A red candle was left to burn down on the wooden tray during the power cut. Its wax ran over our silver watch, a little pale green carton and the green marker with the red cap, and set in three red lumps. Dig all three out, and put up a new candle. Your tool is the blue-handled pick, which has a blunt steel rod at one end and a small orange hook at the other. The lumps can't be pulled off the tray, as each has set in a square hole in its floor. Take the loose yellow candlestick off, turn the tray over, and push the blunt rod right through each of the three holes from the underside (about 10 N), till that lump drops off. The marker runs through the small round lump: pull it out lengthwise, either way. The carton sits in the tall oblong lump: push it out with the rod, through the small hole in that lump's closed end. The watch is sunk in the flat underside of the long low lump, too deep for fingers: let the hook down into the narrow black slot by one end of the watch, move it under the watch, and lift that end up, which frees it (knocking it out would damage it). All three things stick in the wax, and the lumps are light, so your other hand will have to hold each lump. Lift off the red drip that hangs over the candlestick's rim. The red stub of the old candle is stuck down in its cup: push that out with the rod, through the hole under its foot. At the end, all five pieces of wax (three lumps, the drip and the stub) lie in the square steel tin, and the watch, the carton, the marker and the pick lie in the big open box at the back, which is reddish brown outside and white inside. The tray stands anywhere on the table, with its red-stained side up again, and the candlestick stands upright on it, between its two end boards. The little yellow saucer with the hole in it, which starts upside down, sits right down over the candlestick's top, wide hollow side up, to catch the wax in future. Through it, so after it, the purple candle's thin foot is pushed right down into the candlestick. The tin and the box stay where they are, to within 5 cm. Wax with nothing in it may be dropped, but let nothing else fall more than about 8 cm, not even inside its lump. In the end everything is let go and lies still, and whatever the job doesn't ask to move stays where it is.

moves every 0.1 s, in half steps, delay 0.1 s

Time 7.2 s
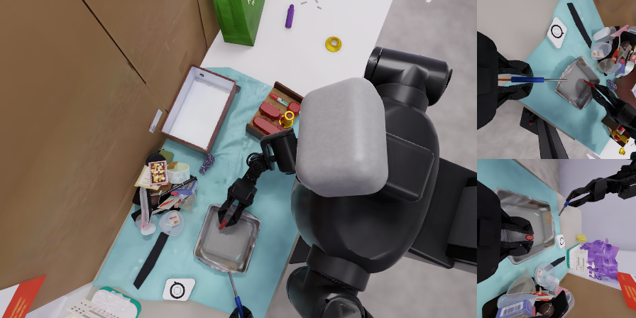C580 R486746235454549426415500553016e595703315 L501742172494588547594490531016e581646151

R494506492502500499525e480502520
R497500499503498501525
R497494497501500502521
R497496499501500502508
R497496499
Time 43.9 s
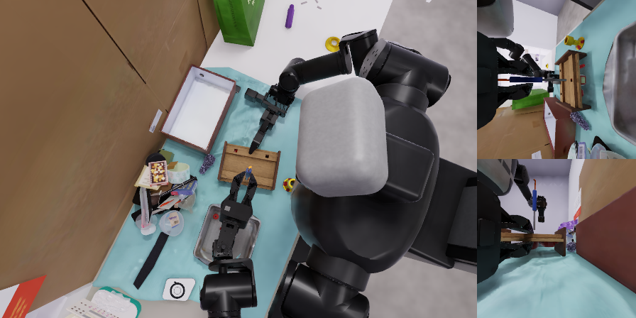C580 R509751299452500412500600500021e593689359 L507715278527546585405499530016e502649145

L506530495
L505528498
L504526500
L504528500
L504530500
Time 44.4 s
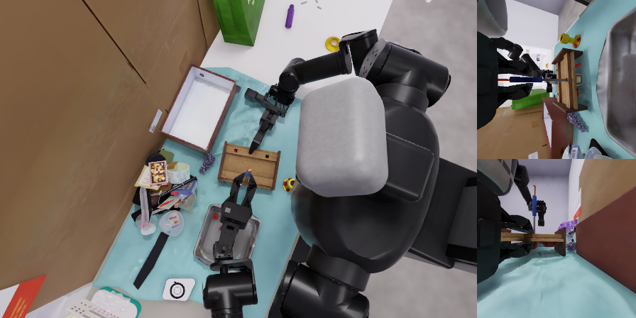C580 R509751299452500412500600500021e593689359 L507721278527544586405499530016e505654146

L504532498
L504528498
L505526496
L504498498
L504476498
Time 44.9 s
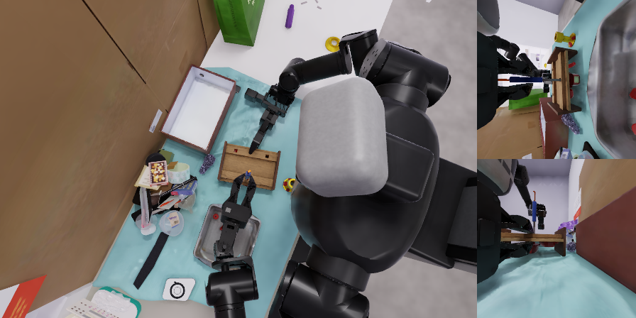C580 R509751299452500412500600500021e593689359 L507726278527544586405499530016e506658146

L504450500
L504434500
L489450534500496500490
L475474566501490502490
L466480595504486500490
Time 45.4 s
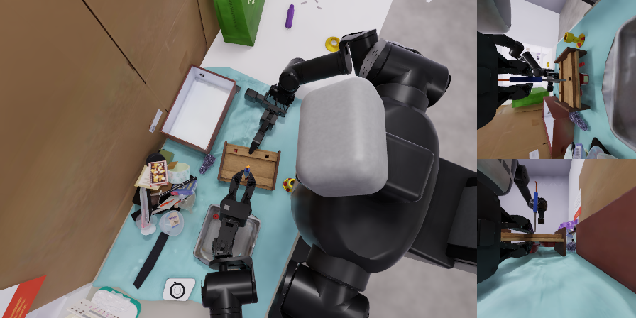C580 R509751299452500412500600500021e593689359 L505717281524545586404500527016e504655147

L464484604504484500490
L470492593504486500490
L477500574503490501490
L489512538
L498516514
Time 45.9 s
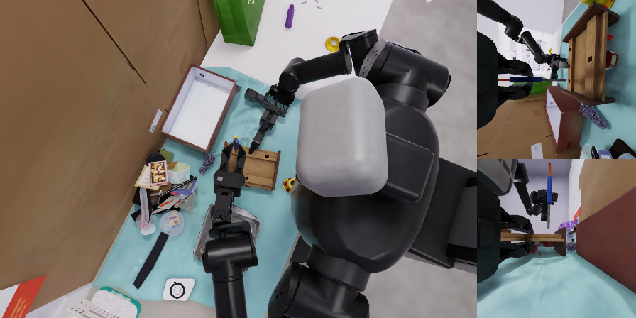C580 R509751299452500412500600500021e593689359 L497716301514544589401500516016e505677160

L503518501
L504512500
L504506500
L504504500
L504502500
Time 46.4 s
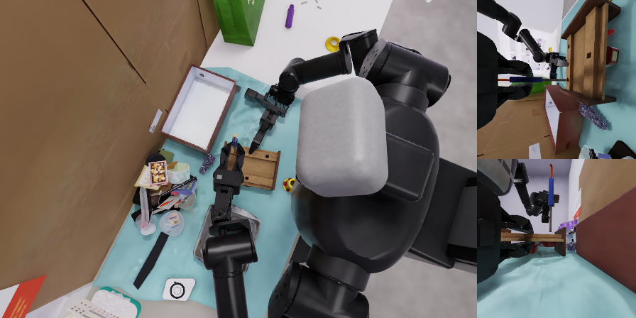C580 R509751299452500412500600500021e593689359 L497719302513544589401499515016e505679162

L504502500
L504502500
L504502500
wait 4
L500502500
L500504500
L500510500
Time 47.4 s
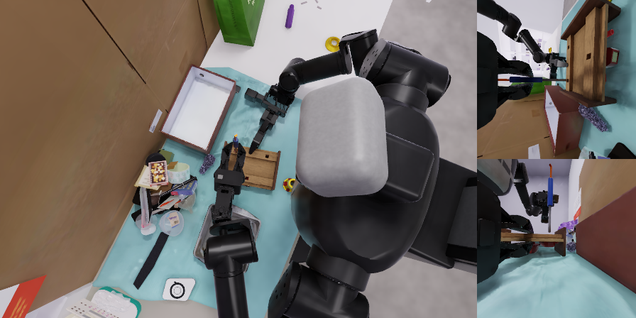C580 R509751299452500412500600500021e593689359 L497719303514544589401499516016e506679162

L500512500
L500518500
L500520500
L502522499
L501522497
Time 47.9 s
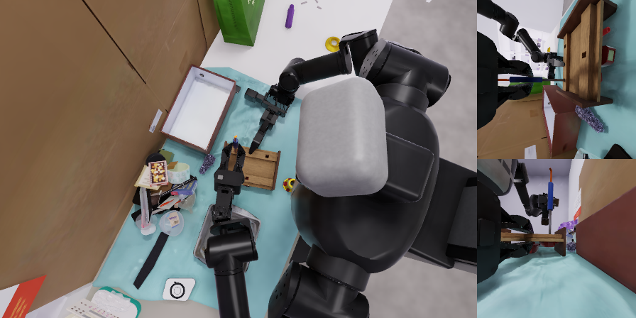C580 R509751299452500412500600500021e593689359 L497723303514544589401499515016e507680162

L503524497
L505528496
L504516498
L504506498
L504502498
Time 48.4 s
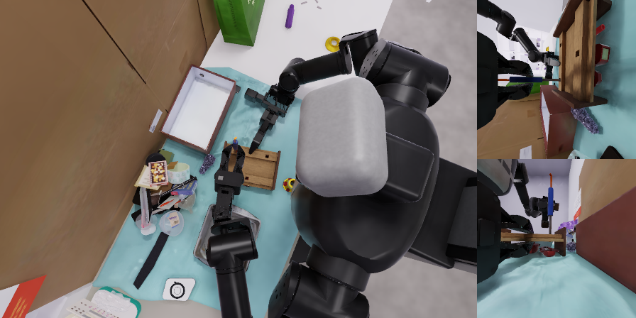C580 R509751299452500412500600500021e593689359 L497727303513544589401499515016e507681163

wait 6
L502490499
L500478500
L498450501
L499428503
L475430474506496504490
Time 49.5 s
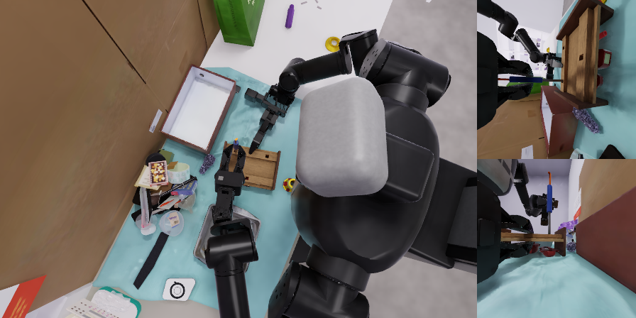C580 R509751299452500412500600500021e593689359 L498722302514545588401501515016e506678161

L449442442507488506490
L423466408502482505490
L421470393504482505490
L416480389503482507490
L425488393501484506490
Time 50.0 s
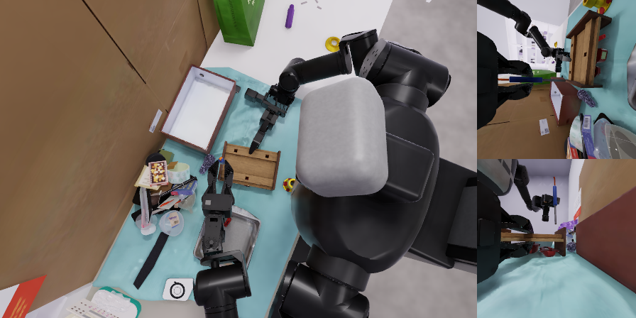C580 R509751299452500412500600500021e593688359 L485708284503538592400499504016e504654147

L457498434497492503490
R500476500 L470506450495496502490
R500450500 L463490449501492502490
R500424500499500503490 L467496456499494503490
R501412497500502504490 L480500476
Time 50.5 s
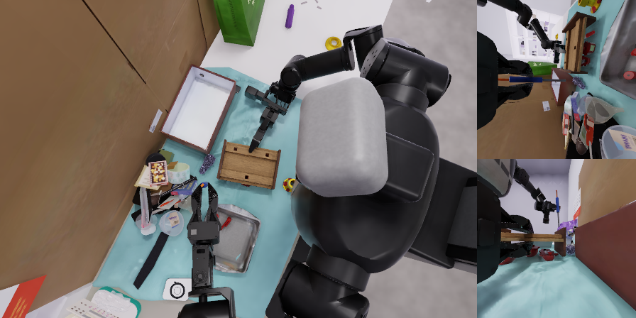C580 R509746300451502413501600502021e598684362 L474706268495537593400498495016e492623149

R513402509520514524490 L488496492
R523396522541526541490 L491494500
R541398523557526549490e633374523 L492494501
R548410518565524552490e611370511 L492494501
R536440506541514532490 L492494501
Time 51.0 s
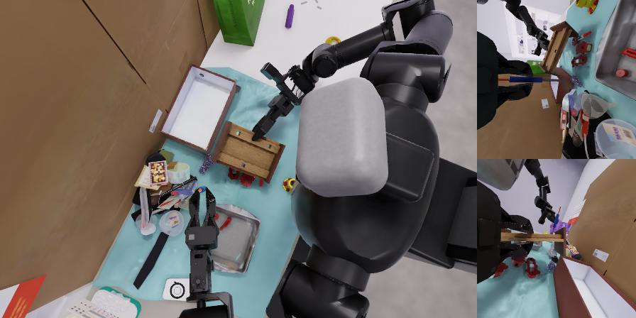C580 R511724307433513427475588540021e620664368 L473706265494538592400498495016e491621149

R531460497537506523490 L492494501
R524470509553510531490 L495494502
R525470511562510535490 L496496502
R529478511563508533490 L496496502
R525482517568508533490 L496496502
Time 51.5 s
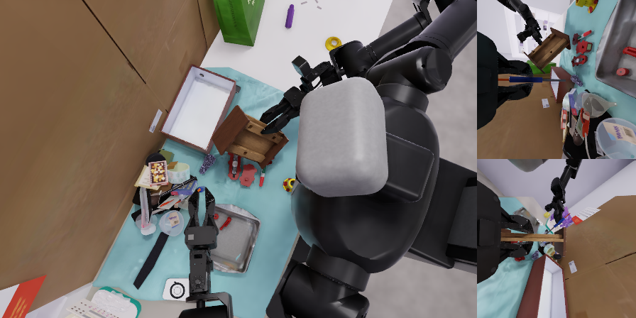C580 R517715312420525445460546579021e634648366 L473706265494538592400498495016e491621149

R522484519570508534490e565486426 L498496501
R523488520566504534490e557498423 L498496501
R520492524563502533490
R527506534572494537490
R532516542579488543490
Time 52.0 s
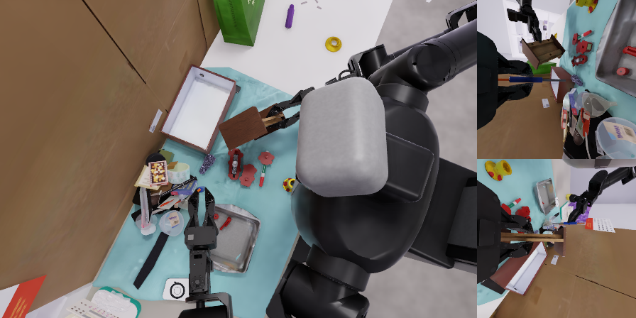C580 R523714318410526465458475587021e646646351 L473706265494538592400497495016e491620150

R538534555576480540490
R541542561572472537490e491550484
R540546568571468536490e480558496
R536546569569468536490
R537546567560464534490
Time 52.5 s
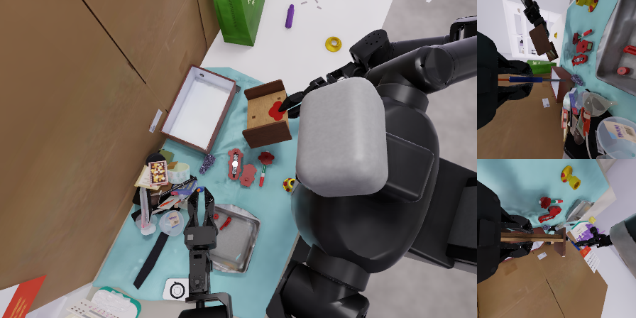C580 R535723330412519456463415537021e645655347 L472706265494537593400497495016e491620150

R539548561549462530490
R547558555535452524490
R556566547523442516490
R547568536514450507490
R537566523508460503490
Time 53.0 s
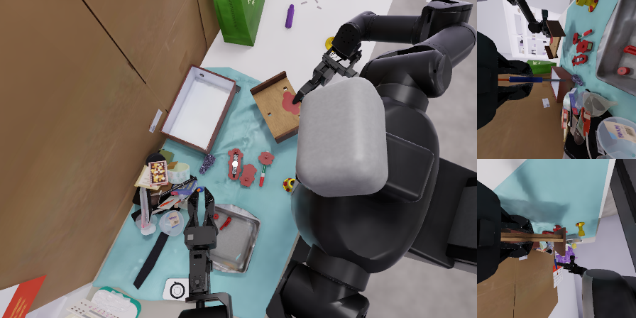C580 R549739343433520429479403492021e631663360 L472705266494537593400497495016e491620150

R519554507503478501490
R501544502501494502490
R495524498499500503514
R497514497501500502500
R500518500518498496514
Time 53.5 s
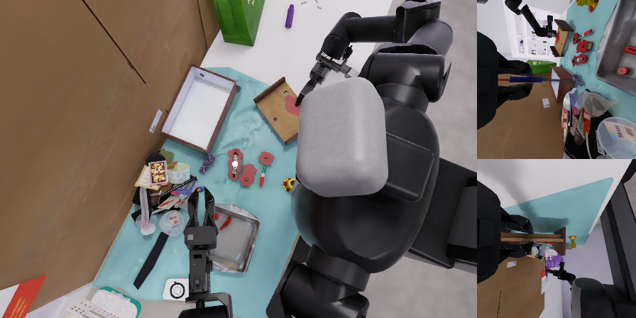C580 R553751345443522421481403487025e621668366 L472705266494537593400497495016e491620150

R505530498530496489507e526464508
R505520496530496489510e526458508
R504518494527496488508
R504510494518498492508
R503504497511500495500
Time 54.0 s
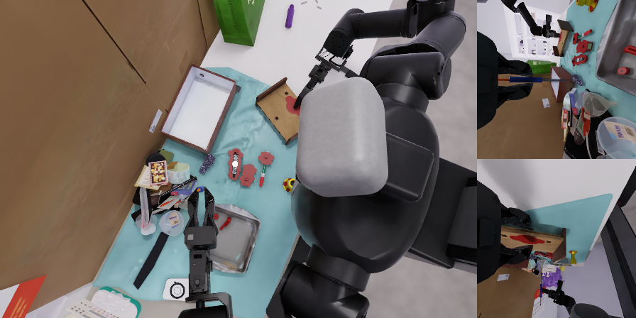C580 R553757345447545428473411464042e626662367 L472705266494537593400497495016e491620150

R503504497505500496500
R502500495
hold
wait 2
R508496507 L501500506501500502490
R514490516 L501498511
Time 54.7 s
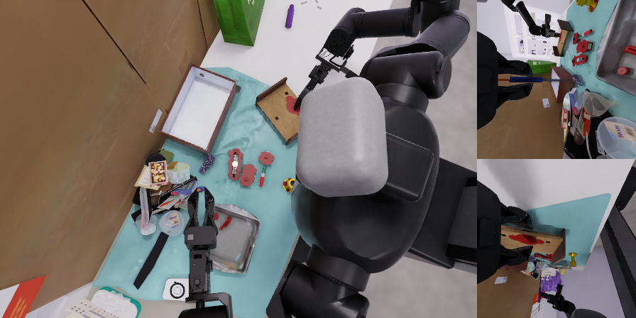C580 R554757345448548429471412462045e627660367 L472705266494537593400497495016e492621149

R522476534 L502496523502500504490
R532466545 L504494533502502505490
R512438525503510497500 L506486548506504508490
R491414500506518493500 L506484557505504511490
R469410466501520488500 L505480564508504512490
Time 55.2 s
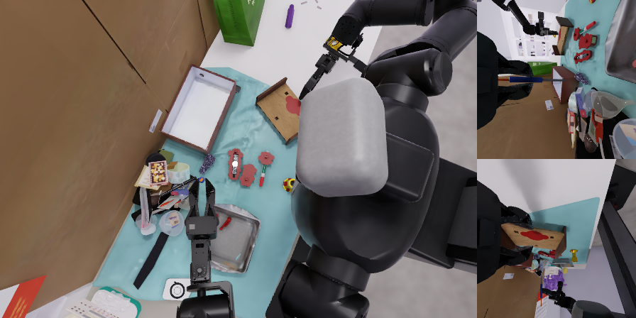C580 R557749351447549431469413462045e630653368 L473704272494536593400491497016e494628147

R453424449498522481500 L505474568509504511490
R434456427489518472500e504492498 L499468571511502510490
R426484415482516464500e469484538 L504468571509504511490
R429506398476514456500 L507476569508506512490
R432514390474514453500 L509478568508506512490
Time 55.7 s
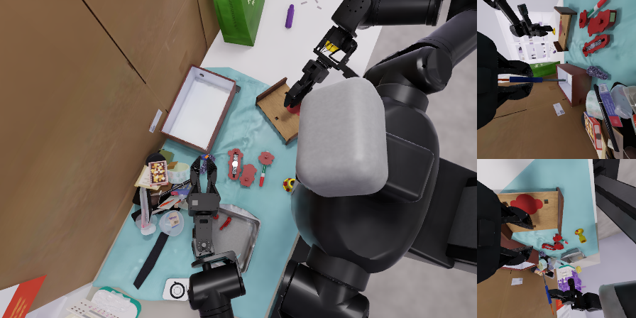C580 R540734335447558438440423478045e633648366 L474700290494531595402479501016e506661148

R433516388473514451500 L511480568507506510490
R442514401476512458500 L512482565507506510490
R470512430485504472500 L509488540504504505490
R462522436485512463509e506606460 L507494534503504503490
R440528422484522455509e507646433 L504494542502504505490
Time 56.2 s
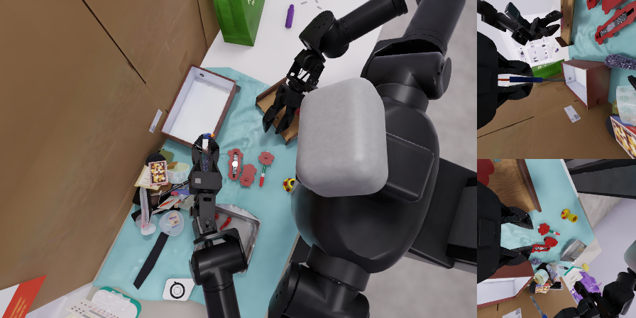C580 R526739314462564433414449500046e615649379 L476696303496526596405469504016e505675159

R437526414484524455515 L507492545502504505490
R445532424486522456511 L507492539502504505490
R456530437489520461512 L505496531502504505490
R464526446491516467508 L504500524
R477518464494510477507 L506502517
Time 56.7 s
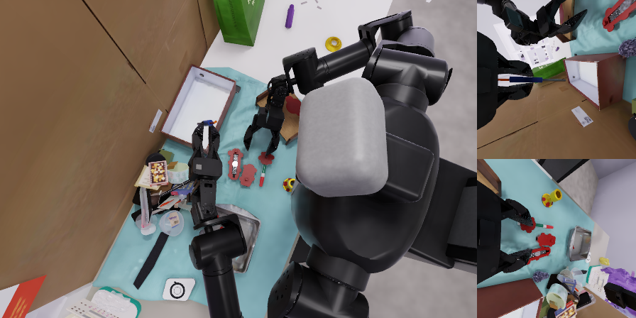C580 R515750298477570433403490524064e611678364 L476693312497524597407463506016e502681166

R483510477496506486500 L505502511500502500490
R491506491499504494500 L502502505e489494501
R498502495 Le490492498
L500506500
L500506500
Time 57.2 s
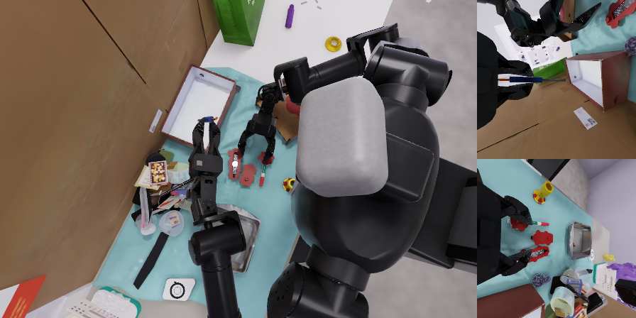C580 R512752294480571432404500528069e605685360 L477693314498523597407463507016e500681168

L500504500
L502504499
L502504499
L502504499
R498508490 L502504499
R494516483 L503504501
R491532471 L503504501
R486542465
R491536465
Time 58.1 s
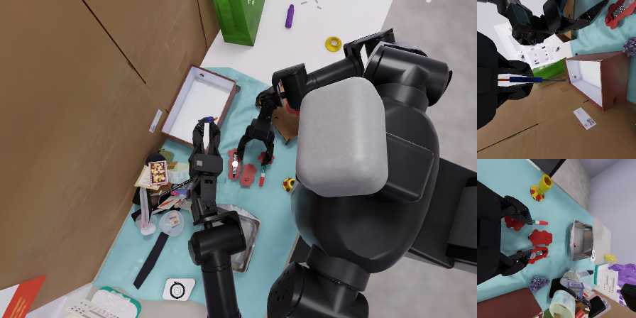C580 R511756289480571432404500528069e604687357 L477693314498523597407463507016e500681168

R491526476
R494516487
R495510494
R497504497500500500460
R496502502500500500460
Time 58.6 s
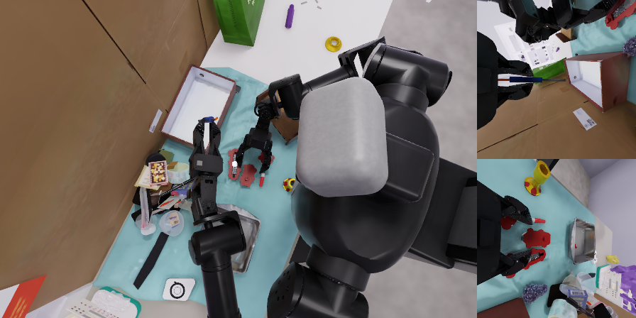C580 R510761284480570432404500528069e601690353 L477693314498524597407463507016e500681168

R497500503502500499460
R499502503502500499460
R498502501500500500460
R499502503500500500460
hold
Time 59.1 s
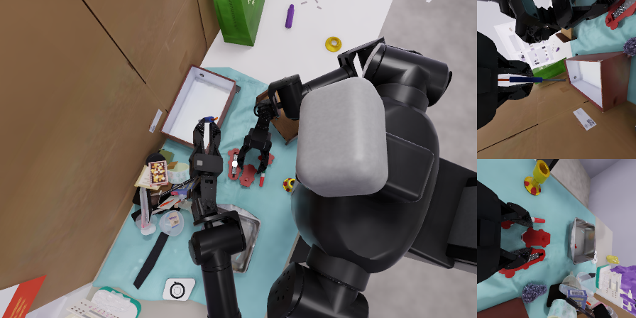C580 R509761284480571432404500528054e601691353 L477693314498524597407463507016e500681168

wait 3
R499490503
R499478503
R496452502
R498434501500500504490
R484414527511496530490
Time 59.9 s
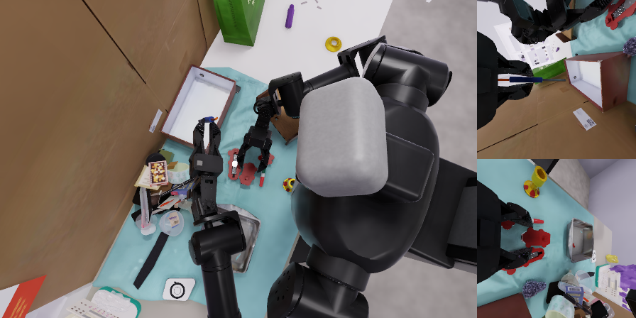C580 R509756285480571433404500528054e602688355 L477693314498524597407463507016e500681168

R476404553521492552490
R470400575527492565490 Le489488496
R471402581530492570490 Le489488494
R473416585541476571490e541404556
R473428585554464570490e517406556
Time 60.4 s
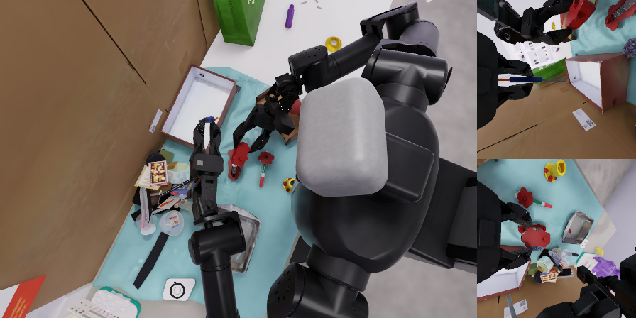C580 R501731301448565445417445514055e613671368 L477694314498524597407464507016e499680167

R473452572552464556490 L497498499
R483474554548466538490 L497496499
R480480547551464534490
R474480549554458537490
R472482550559454537490
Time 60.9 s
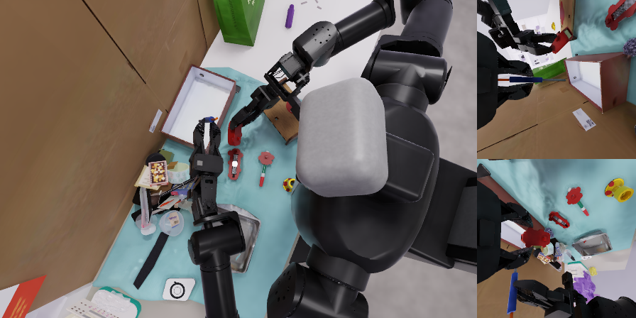C580 R495721316437562454454422458055e612655379 L477694314498524597407464507016e499679167

R472484554563454537490
R474482549561454538490
R474482549561454538490 Le492490497
R474482549563454537490 Le489490496
R474480545563452537490
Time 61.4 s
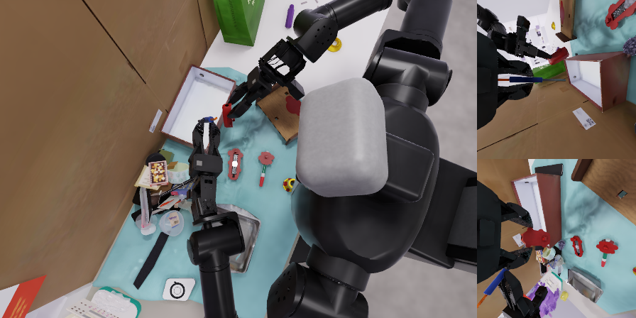C580 R489718330433564463507455411055e607647383 L477693314498524597407463507016e498679167

R477482541561452538490
R479486540560454536490
R483494534553458529490e501488502
R482496528545464526490
R461512531543466527490 L501502508
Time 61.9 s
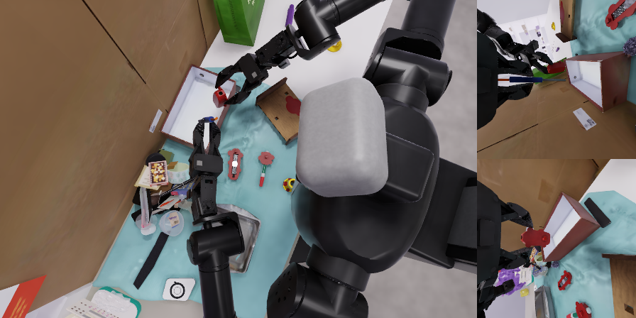C580 R483715341427560467550515415055e606643384 L477693314498524597407463507016e498679168

R446534527545466526490 L502504519502498499490
R440552518525484515490 L507506545502494499490
R446564507504496505490 L515510566502494499490
R459562506 L523506580504496498490
R470554511 L519508581503496497490e484530575
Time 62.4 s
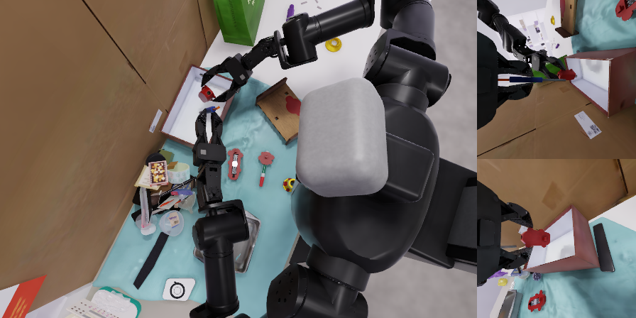C580 R471727346425558468561541432055e602662379 L478695324494523597407463503016e497684176

R484530509 L519506570503496497490e479516565
R495508502 L516506559502496499490
R497496497e494484511 L512506541
R498496496e492482512 L510502526
L501500513e487494510
